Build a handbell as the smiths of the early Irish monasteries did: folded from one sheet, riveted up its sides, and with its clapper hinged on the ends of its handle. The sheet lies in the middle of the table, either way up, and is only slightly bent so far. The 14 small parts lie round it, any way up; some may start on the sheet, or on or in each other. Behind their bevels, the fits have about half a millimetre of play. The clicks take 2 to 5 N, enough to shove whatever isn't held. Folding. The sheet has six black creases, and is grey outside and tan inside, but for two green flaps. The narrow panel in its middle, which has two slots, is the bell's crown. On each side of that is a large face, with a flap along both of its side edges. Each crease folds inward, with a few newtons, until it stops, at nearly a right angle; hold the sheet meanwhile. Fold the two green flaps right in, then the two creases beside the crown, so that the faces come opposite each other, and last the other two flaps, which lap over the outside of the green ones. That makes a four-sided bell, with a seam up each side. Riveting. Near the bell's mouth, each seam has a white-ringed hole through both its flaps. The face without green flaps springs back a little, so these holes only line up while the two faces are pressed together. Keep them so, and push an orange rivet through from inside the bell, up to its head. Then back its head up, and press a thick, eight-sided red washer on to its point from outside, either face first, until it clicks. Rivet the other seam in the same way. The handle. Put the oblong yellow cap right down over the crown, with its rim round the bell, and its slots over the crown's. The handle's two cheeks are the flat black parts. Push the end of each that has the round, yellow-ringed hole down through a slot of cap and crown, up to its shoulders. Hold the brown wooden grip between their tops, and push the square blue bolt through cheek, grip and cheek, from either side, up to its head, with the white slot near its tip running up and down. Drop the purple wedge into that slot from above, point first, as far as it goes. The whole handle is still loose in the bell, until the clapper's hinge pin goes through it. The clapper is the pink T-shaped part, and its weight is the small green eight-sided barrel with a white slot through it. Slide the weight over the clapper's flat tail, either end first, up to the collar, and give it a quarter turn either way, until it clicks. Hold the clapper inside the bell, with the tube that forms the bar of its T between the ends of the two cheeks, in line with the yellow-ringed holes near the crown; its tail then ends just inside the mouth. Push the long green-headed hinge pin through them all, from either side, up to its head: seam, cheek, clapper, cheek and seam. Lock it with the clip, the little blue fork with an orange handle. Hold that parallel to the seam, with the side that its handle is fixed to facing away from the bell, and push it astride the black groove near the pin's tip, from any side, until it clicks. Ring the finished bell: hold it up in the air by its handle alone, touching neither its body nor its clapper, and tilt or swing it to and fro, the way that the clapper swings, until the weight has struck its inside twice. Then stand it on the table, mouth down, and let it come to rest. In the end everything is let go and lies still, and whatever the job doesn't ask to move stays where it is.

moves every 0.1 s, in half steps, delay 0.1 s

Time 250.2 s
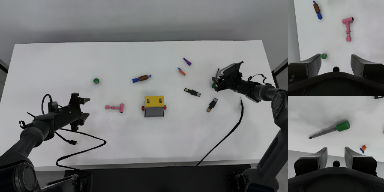C568 R582727367459561568415502447032 L441700319528579554491559420058

R455494455515450514500
R456496446514450516500
R455496440513448518500
R456502436510450518500
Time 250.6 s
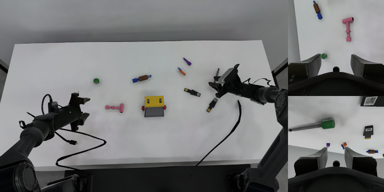C568 R575726360439553559432503427032 L441700319528579554491559420058

R458506440506456516500
R464506448503464514500
R469512463501476510500
R474516474500484507500
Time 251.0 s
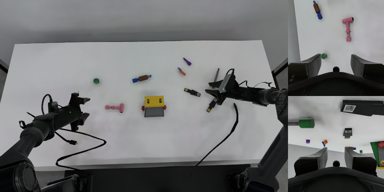C568 R570726352424547545450502414032 L441700319528579554491559420058

R474518481498488506500
R476516485498490506500
R475514487498490506500
R474512485498490506500
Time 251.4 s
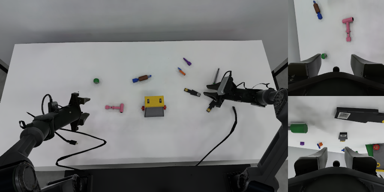C568 R568729350422547542453502412032 L441700319528579554491559420058

R475512484498490506500
R475512484500490504500
R480508487500492504500
R483504489498492506500
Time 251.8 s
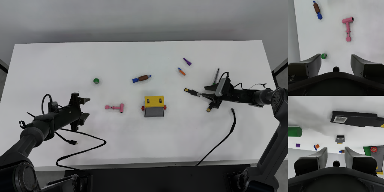C568 R566731349421547540456502410032 L441700319528579554491559420058

R488502490498494506500
R488502490498496506500
R488500490498496506500
R489500488498496506500
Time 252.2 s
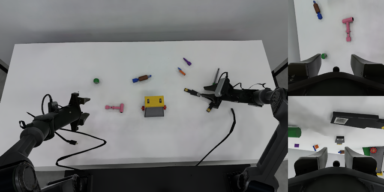C568 R566732349421547539457503410032 L441700319528579554491559420058

R489500491498496506500
R493500493
R494500494
hold
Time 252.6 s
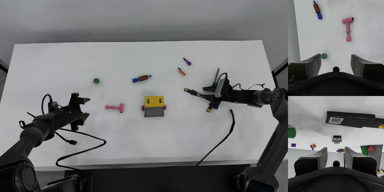C568 R564732348419545538458501409032 L441700319528579554491559420058

hold
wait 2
R488518504
R476536511
R472540513
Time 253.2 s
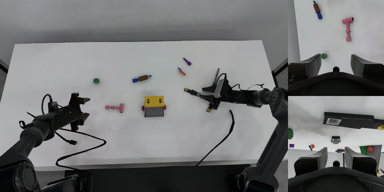C568 R563733348418544537459500409032 L441700319528579554491559420058

R479532518
R490522520
R495516518
R502510516
